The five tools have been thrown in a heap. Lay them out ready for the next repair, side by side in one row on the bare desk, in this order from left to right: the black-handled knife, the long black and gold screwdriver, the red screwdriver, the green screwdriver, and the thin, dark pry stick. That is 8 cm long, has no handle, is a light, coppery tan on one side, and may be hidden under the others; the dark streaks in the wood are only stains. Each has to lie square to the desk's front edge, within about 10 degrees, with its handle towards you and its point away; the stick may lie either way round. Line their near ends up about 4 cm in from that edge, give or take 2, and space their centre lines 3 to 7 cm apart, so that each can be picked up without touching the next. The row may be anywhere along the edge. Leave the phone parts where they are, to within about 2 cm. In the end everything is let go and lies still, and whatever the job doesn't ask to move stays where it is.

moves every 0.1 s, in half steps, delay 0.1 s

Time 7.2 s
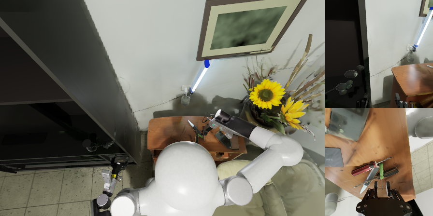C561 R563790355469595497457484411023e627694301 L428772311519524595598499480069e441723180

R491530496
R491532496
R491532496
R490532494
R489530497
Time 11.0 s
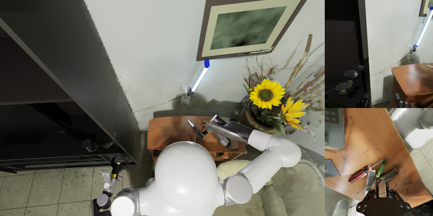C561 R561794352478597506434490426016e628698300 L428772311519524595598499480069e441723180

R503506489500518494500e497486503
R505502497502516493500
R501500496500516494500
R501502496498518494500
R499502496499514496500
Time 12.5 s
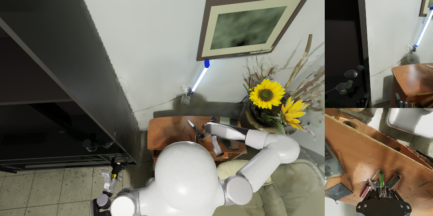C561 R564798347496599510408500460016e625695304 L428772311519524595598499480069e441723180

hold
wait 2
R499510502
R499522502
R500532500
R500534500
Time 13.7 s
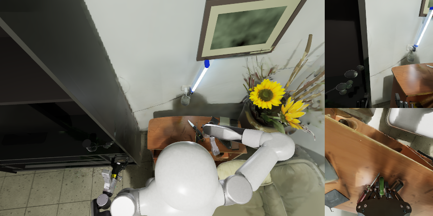C561 R563805349495599510408500460016e622697307 L428772311519524595598499480069e441723180

R500510500
R499506498
R501504498500500500484
R501502498500500500484
R499502498500500500490
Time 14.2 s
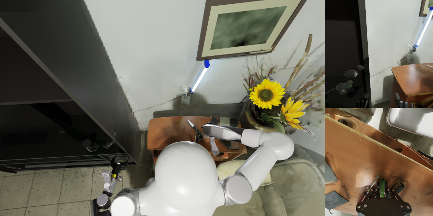C561 R563806349496599510408500460011e622698307 L428772311519524595598499480069e441723180

R499502498500500500490
R501502498500500500490
R501490498
R501478498
R501468504
R498464507
R498464507
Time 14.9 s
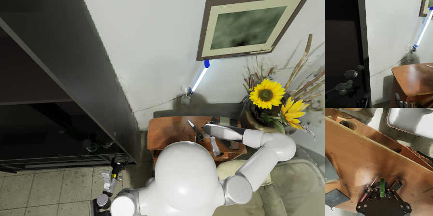C561 R564802348496599509408500460011e623696306 L428772311519524595598499480069e441723180

R500466506
R500466506
R499478504
R499490504
R501496504
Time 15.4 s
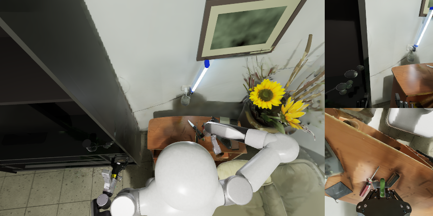C561 R563797348496599510408500460011e624694304 L428772311519524595598499480069e441723180

R501496504
R501496504
R501496504
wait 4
R492500502500502500490e493500506
R477502506499508502490e482498519
R453506510497514503490e468498535
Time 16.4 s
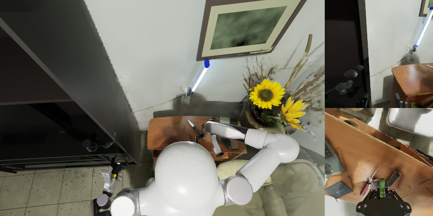C561 R562796349495599510407499463011e622694306 L428772311519524595598499480069e441723180

R435508513497518503490e451498548
R420512509495524503490e438500556
R415514500492528500490e429502558
R413516490489528499490e422504556
R414516482489528497490e418506551
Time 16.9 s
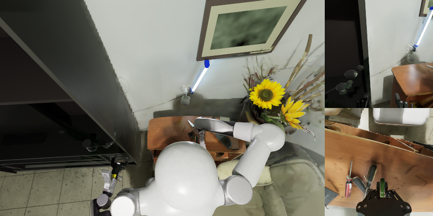C561 R543798351495600505401495487011e609694317 L428772311519524595598499480069e441723180

R422516473488528493490e421508544
R433514468488522493490e429508536
R449512470488516495490e443508526
R470508481493510496490e464506514
R487506491e483504507
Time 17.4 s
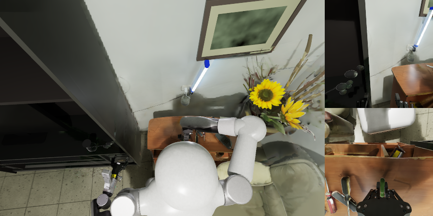C561 R529801345499600496400500506011e595695325 L428772311519524595598499480069e441723180

R497504495
R499502496
R499502496
R499504498
hold
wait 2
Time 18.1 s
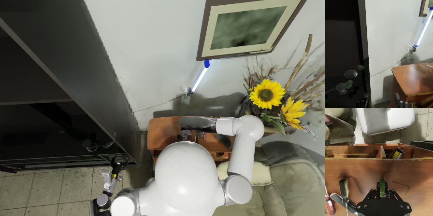C561 R528801344500600496400500506011e593695326 L428772311519524595598499480069e441723180

hold
R500512500
R500520500
R499524498
R499516498
R500510500
R501508502
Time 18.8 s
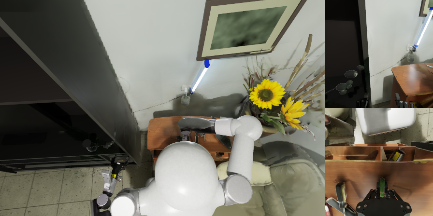C561 R528805344500600495400500506011e592697326 L428772311519524595598499480069e441723180

R500508500
R500510500
R500506500500500500514
R500502500500500500509
R500500500500500500507
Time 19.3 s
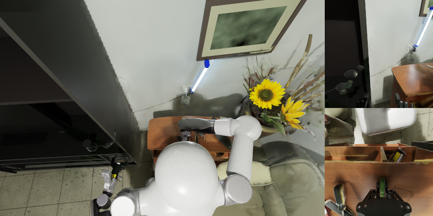C561 R528807344500600495400500506019e592698326 L428772311519524595598499480069e441723180

hold
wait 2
R500488500
R500476500
R499476504
R500474506502500499512
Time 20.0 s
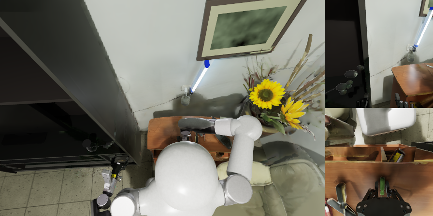C561 R528804344500600495400500506019e592697326 L428772311519524595598499480069e441723180

R501470502500500500512
R499466502501500502509
R499472504
R499484504e498480499
R499494502e494484502
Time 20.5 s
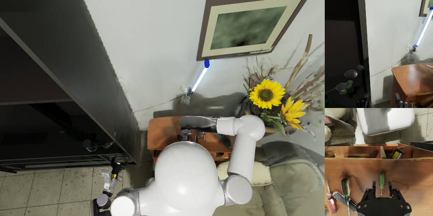C561 R528799344500600495400500507031e593694325 L428772311519524595598499480069e441723180

R501496502
hold
hold
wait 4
R517500508e513500494
R556498522504502499500e545500482
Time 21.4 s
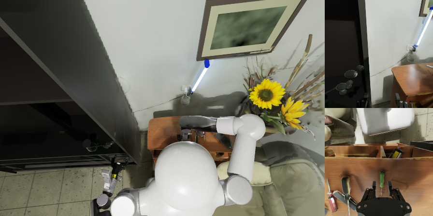C561 R529798344500600495400500506031e596692324 L428772311519524595598499480069e441723180

R603496537506506500500e581500464
R629494534506508500500e598500449
R625494525506508498500e591502445
R584496511502506499500e559504459
R538500502e526502481
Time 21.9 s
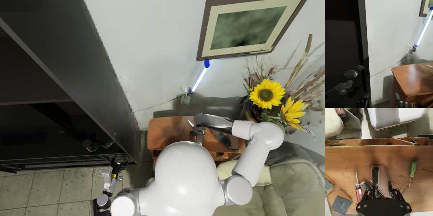C561 R554797351500600500400500510031e611692316 L428772311519524595598499480069e441723180

R511500501
hold
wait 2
R498510494
R497518488502502499500
R497528488
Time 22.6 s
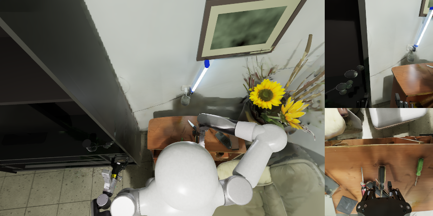C561 R555799350500600501401500511031e613693314 L428772311519524595598499480069e441723180

R500530492
R501528498
R501522498
R499516498
R499512498
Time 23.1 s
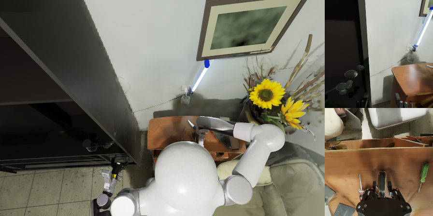C561 R555804349500600501401500511031e613695315 L428772311519524595598499480069e441723180

R500512500
R500512500
R500510500500500500494
R500506500500500500494
R499504498499500498479
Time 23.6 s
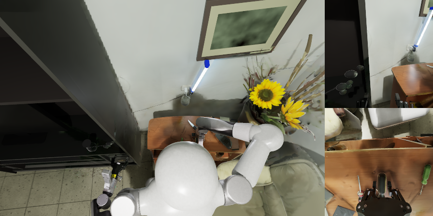C561 R555806350500600501401500511027e612696316 L428772311519524595598499480069e441723180

R499504498499500498482
R499504498498500501488
R499504498498500501489
R499502498500502500488
R501490498
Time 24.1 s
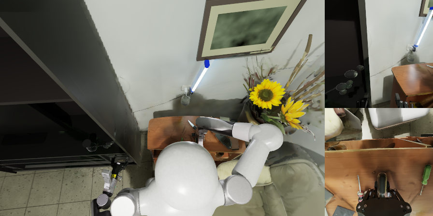C561 R555806350500600500401500511021e612695316 L428772311519524595598499480069e441723180

R501478498
R501470502
R499466504
R499466504
R499474504
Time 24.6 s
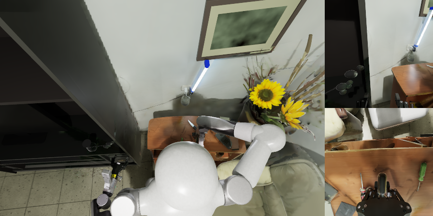C561 R555800349500600500401500512021e613694315 L428772311519524595598499480069e441723180

R499486504
R499494502
R498496501
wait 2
R501496502
hold
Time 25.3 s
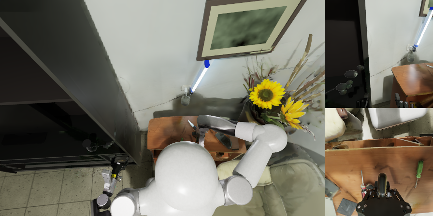C561 R555798349500600500401500511021e613693315 L428772311519524595598499480069e441723180

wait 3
R493502504e491500506
R469504515498498499490e467502523
R436508523497496497490e435506544
R400514523497494497490e405512556
R372518516495494497490e385516558
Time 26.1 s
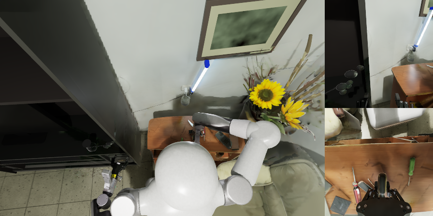C561 R544799353502600499401502511021e602694320 L428772311519524595598499480069e441723180

R352518502496494499490e371522551
R343518486494494502490e370526539
R352516471493494504490e380526524
R378512469495494503490e404522513
R421508476e437516504
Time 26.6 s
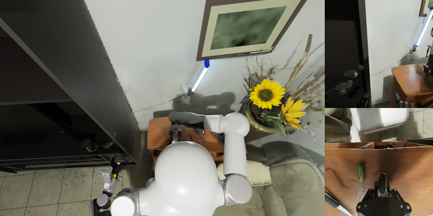C561 R509802351500600494400500507021e577698329 L428772311519524595598499480069e441723180

R465504487e471508501
R493504496
hold
hold
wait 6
R500510500
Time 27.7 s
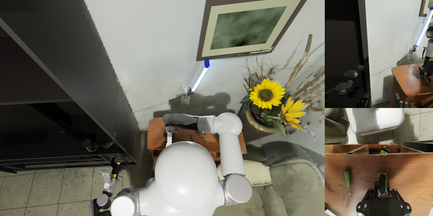C561 R505802349500600493400501506021e571700330 L428772311519524595598499480069e441723180

R500518500
R499516498
R499510498
R500508500
R500508500
